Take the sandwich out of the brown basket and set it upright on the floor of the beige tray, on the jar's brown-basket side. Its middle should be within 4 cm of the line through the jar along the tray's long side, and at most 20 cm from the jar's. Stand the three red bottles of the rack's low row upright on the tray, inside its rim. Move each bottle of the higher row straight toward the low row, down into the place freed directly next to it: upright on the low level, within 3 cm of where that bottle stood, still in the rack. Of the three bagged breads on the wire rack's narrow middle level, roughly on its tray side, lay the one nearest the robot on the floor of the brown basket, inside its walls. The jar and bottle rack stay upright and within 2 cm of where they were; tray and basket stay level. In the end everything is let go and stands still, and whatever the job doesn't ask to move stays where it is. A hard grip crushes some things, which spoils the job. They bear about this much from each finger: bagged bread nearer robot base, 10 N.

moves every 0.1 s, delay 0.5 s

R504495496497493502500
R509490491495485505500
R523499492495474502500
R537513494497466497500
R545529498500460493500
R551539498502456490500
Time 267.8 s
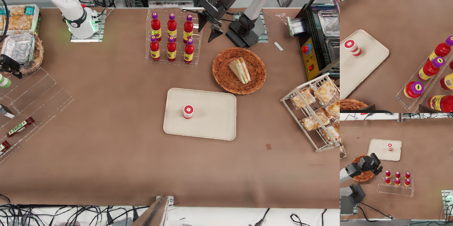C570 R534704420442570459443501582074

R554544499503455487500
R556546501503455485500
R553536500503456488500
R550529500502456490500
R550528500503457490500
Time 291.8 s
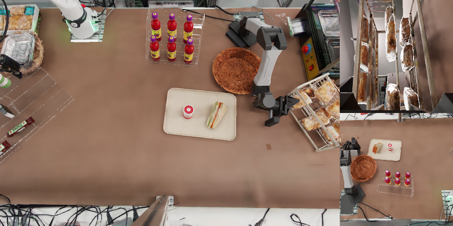C570 R654742350598506481494600504043

R500499499499500500479
R500499500499500500491
hold
hold
hold
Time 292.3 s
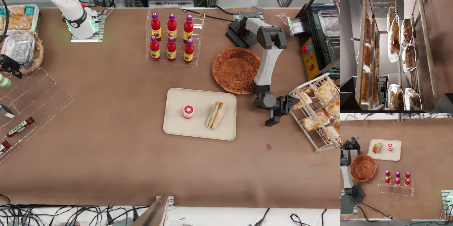C570 R654741349598506481494600503037

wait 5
R500500500500500499495
R500500500500500499495
hold
hold
hold
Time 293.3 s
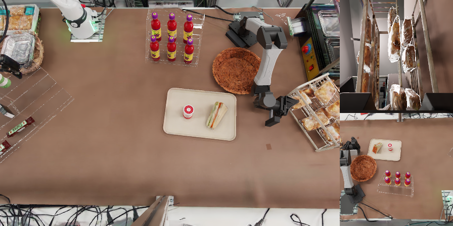C570 R654741349598506481494600503022

hold
R500502501
R500503501
R500503502
R500503502
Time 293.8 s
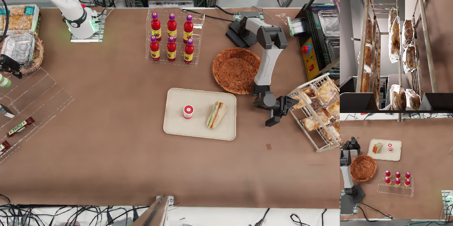C570 R654741349598506480495600502019

R500503502
R500503502
R500502502
R500502502
hold
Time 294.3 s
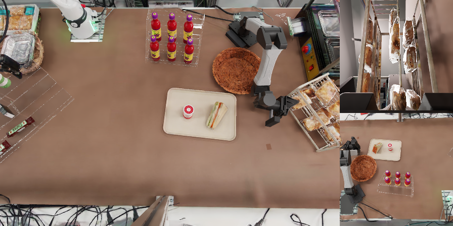C570 R654741349598505480495600501019

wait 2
R501500502500499500517
R501500501500499500517
R501500501500499500510
R501502500
R501502499
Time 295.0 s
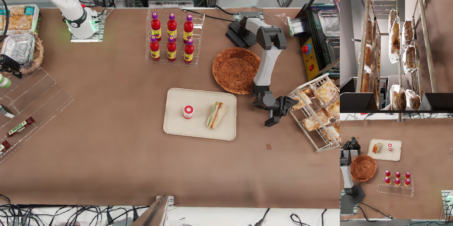C570 R653741349598505479495600502019

R501502499
R501502499
R501502499
R501502499
R497502497501502501500
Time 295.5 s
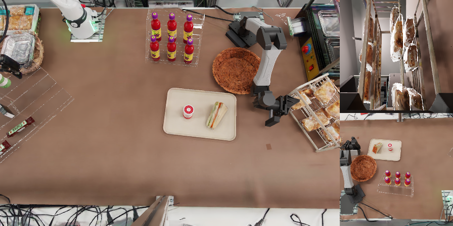C570 R653741349598505481496600502036

R493502496501503501500
R493501496501503501500
R494500496
R495499496
R496499496
R495499496
R496498496
R496498496
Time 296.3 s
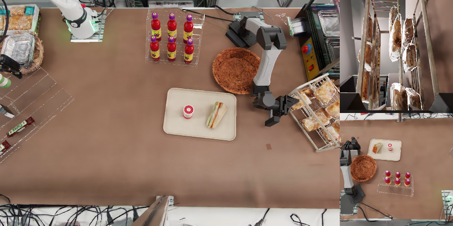C570 R653741350598505481495600501036

R496498497
R497497497
R498497498
R500497499
R501497500
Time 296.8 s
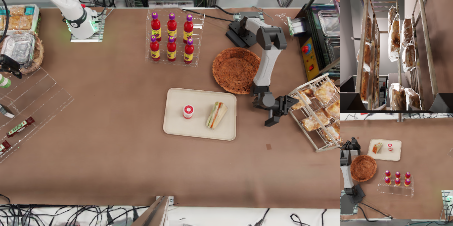C570 R653742349598506481495600502036

R501497500
R500497500
R500497500
R501498500
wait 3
R500500500500500500486
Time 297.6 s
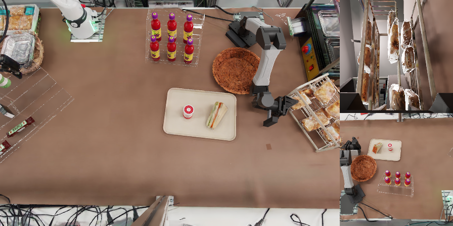C570 R652742349598506479494600503036

R500500500500500500486
R500500500500500500495
hold
hold
hold
hold
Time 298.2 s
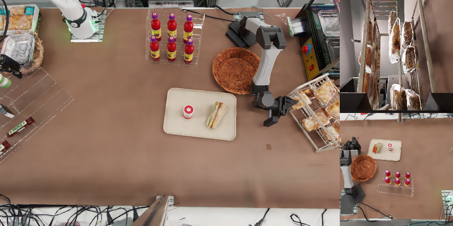C570 R652741349598506479494600502023

hold
hold
hold
hold
R500500500500500500495
R500500500500500500495
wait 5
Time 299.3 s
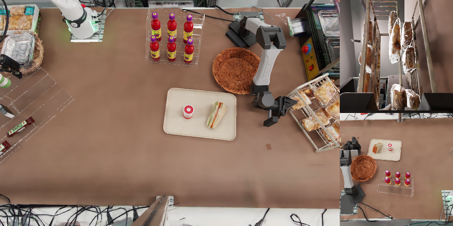C570 R652741348598506479494600502018

hold
hold
hold
R500501500500500500495
R500501500500500500495
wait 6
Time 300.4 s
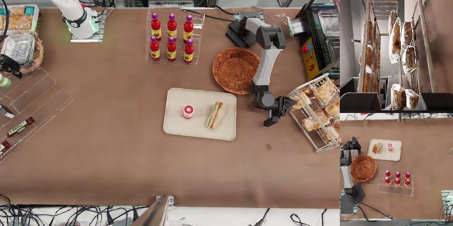C570 R652741348598506479494600502015

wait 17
R496483494497500500500
R491465488494500500500
R480470480496502500500
R469478475499504500500
R462486471501505500500
R462494471504504500500
R470497481504502501500
R479503494505500502500
R485513508509498503500
R487514514509497503500
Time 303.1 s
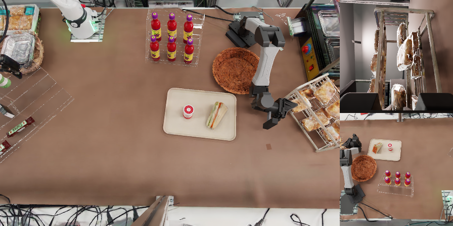C570 R646735341597505474494600497014

R488508516507497504500
R488501517505498505500
R486495518504499506500
R486490519502499506500
R486486519501499507500
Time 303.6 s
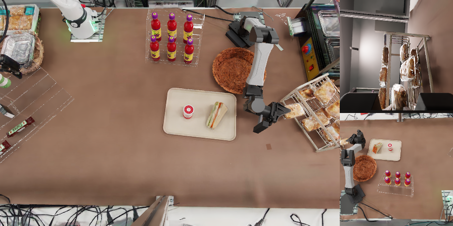C570 R635731333594509468489599496014

R486485520501499507500
R485486522501499508500
R484487525502499508500
R481489529503498510500
R479489532504498511500
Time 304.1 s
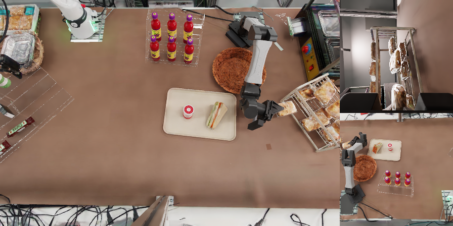C570 R630736339594518470482598503014

R475495546507497514500
R472500559511497516500
R465499573512497521500
R459498585513497524500
R460495592513497526500
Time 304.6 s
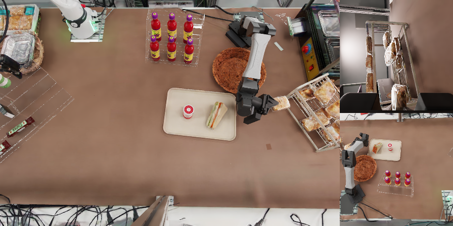C570 R624735345592528471472596504014

R462492593511497527500
R470492587510497525500
R475494579509498523500
R479506555504499519500
R481518535500500515500
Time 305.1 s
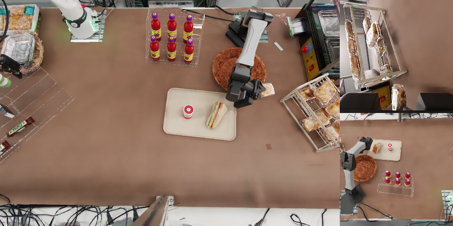C570 R610734366582551475450586512014

R489533517501500508500
R494544506501500503500
R497540501501500501500
R498535501502500500500
R503522505504500496500
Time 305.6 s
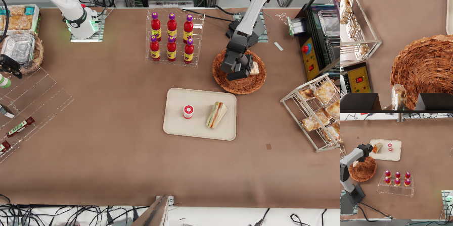C570 R598730394563575478427566516014

R509511510506501492500
R510506509506501492500
R509505509506501493500
R509505508505501493500
R509505507505501493500
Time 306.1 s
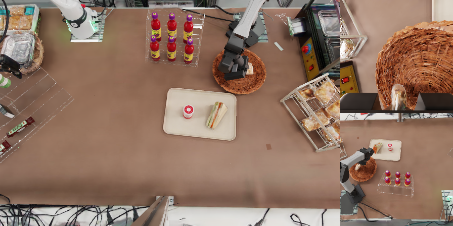C570 R596740398560578480424563517014

R509506507505501493500
R509505507505501493500
R507505507505501494500
R505502505503501496500
R503500503
R501499501
hold
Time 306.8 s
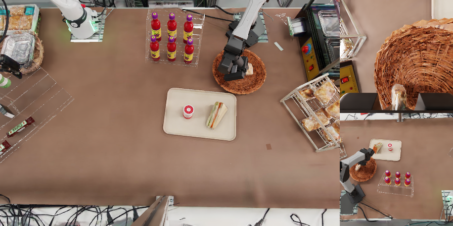C570 R597742398561577481425564518014

hold
hold
R499499500500500501539
R499499500500500501539
R499499500500500501528
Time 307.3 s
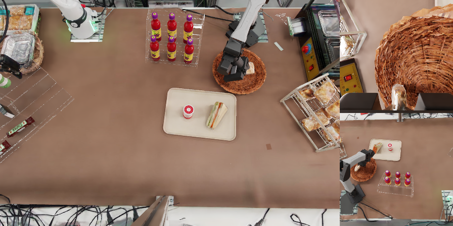C570 R599743400565574483428567521014

R499500499500500501506
hold
hold
hold
hold
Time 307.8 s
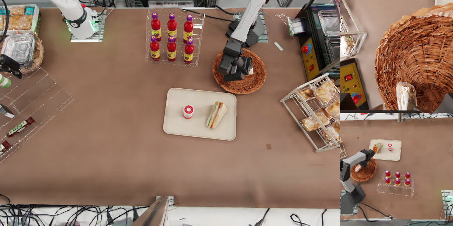C570 R599743400565574483429567521051

hold
R488509498498499506500
R476519497497498511500
R468525500498498513500
R465529503499497513500
R460521504500497512500
R457512504501496512500
R458502505501496510500
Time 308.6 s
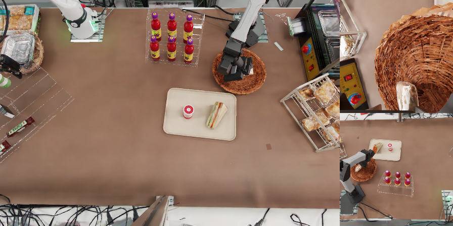C570 R598743400564575484428566521053

R463496509502496508500
R476474513501497504500
R486454514500497502500
R487442505493502502500
R484435498486506502500
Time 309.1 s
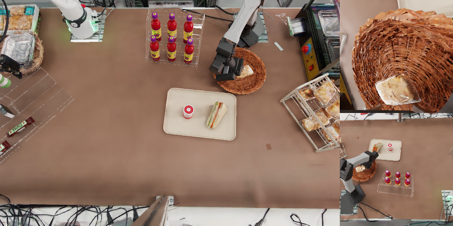C570 R586748402555582484421557523053

R477452499480515503500
R472471499477522503500
R468483503476527505500
R465488501476530508500
R460484498475531513500
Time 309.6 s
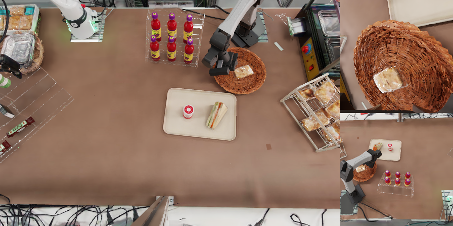C570 R576737404551584482419554524053

R457479497475531518500
R454478500479532522500
R452479503483534524500
R452479505486535525500
R452479508489536526500
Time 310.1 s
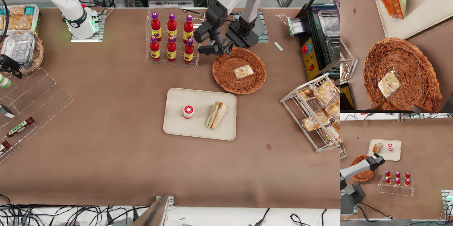C570 R566728409536578449428558538053

R453479510493537527500
R455478512495537528500
R458479513498536527500
R460480515500536525500
R465481514502533522500
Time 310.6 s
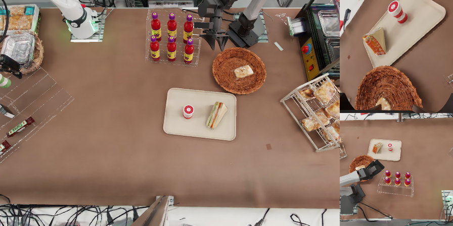C570 R554722413492569428436551557053

R468483515503532520500
R470486516505530518500
R472488516506529517500
R471480514505529517500
R470471511504529517500
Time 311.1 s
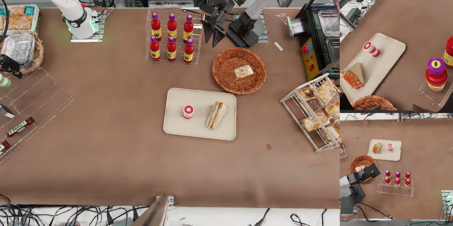C570 R543717419446559440451536579053

R475477513508528514500
R478482514511527511500
R481484512510524510500
R485487510509521508500
R488487505506516506500
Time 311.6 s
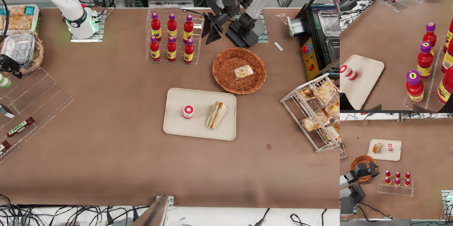C570 R536714422422551465472521594053

R491485500503511505500
R497500503504505501500
R503517506507501497500
R505519506507499496500
R504518505506499496500
